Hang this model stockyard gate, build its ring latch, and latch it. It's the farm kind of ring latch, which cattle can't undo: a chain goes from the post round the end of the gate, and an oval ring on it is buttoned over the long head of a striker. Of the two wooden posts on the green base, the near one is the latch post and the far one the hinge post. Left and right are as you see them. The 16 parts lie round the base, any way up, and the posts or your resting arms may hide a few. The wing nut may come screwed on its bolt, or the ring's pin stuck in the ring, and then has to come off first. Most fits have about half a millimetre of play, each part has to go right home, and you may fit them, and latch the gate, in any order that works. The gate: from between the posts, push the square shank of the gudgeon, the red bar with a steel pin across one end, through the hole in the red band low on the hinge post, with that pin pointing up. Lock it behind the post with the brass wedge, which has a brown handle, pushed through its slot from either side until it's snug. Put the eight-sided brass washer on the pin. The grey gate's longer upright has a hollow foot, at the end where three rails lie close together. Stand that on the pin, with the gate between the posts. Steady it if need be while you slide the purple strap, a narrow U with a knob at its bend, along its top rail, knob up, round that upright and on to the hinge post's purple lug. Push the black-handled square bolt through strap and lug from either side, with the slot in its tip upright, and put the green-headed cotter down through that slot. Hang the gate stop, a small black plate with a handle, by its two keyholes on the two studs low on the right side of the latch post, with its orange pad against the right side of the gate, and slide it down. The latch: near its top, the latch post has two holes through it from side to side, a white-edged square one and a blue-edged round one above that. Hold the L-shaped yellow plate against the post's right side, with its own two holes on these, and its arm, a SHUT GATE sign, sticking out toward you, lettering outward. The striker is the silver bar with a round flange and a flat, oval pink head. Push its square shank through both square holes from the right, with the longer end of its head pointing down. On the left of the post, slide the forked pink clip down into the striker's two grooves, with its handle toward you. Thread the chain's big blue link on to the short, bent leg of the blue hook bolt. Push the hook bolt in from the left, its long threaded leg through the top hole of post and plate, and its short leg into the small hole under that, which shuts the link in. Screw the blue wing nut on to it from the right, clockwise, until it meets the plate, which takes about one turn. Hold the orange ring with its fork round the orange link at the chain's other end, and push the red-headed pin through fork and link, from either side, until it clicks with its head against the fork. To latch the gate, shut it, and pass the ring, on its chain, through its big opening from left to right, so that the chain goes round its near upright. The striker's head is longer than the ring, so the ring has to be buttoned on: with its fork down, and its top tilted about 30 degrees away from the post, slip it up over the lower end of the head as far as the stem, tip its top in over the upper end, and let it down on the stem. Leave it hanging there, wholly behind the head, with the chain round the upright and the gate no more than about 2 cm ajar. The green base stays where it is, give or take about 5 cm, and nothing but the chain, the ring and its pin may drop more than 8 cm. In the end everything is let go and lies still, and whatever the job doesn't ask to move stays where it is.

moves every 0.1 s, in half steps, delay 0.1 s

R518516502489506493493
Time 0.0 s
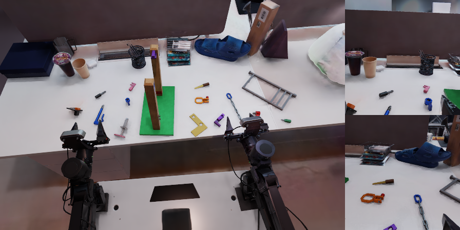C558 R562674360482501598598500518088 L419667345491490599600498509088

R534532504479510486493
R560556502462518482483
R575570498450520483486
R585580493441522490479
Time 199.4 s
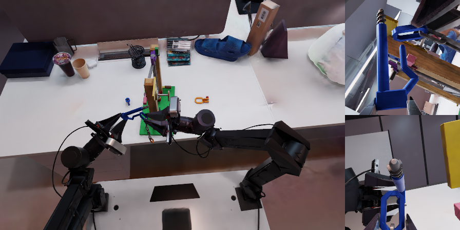C558 R471642336404472506501517598022 L455648342564476573540591495028

R499498506
R500496502
R500496502
hold
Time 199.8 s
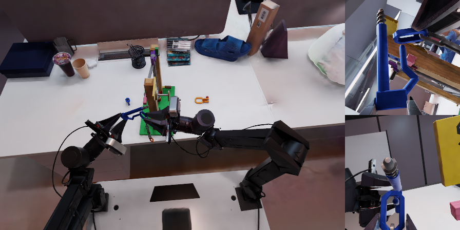C558 R471642336404472508503518598022 L455648342564476573540591495028

hold
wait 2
R490504501504498504490
R482510502507496507490
R474514499506496505490
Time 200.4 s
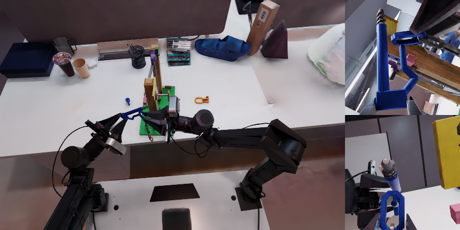C558 R470643337405470507502516599022 L455648342564476573540591495028

R472510495
R472514495
R474518499
R480520500
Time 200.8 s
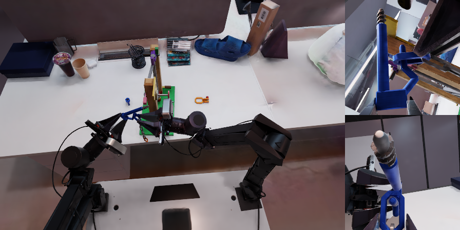C558 R464646337405469505500515599022 L455648342563476574540591495028

R486518499
R494512497
R498504498
hold
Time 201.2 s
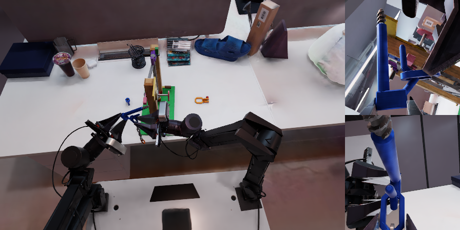C558 R462649336405469505500514599022 L455648342563476574540591495028

hold
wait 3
R502500500500500500517
R502502500500500500517
R502502500500500500514
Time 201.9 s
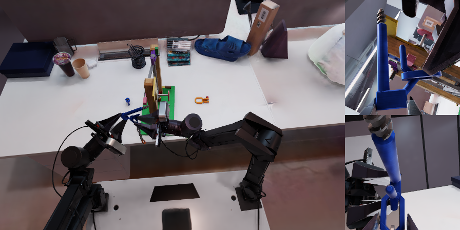C558 R462648336405469505500514599029 L455648342563476574540591495028

R502504500
R502504500
hold
R512506499
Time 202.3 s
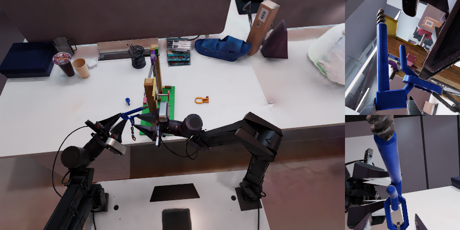C558 R462649336405468505500514599037 L455648342563476574540591495028

R522510498
R539512496
R551512493
R551510493
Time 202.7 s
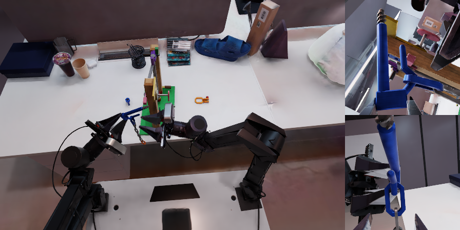C558 R468651336405470506501514599037 L455648342563476574540591495028

R545508495
R533506495
R525504495
R513502495
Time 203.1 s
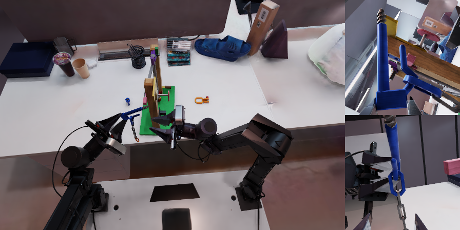C558 R475653336405469506501514599037 L455648342563476574540591495028

R504500496
hold
hold
hold
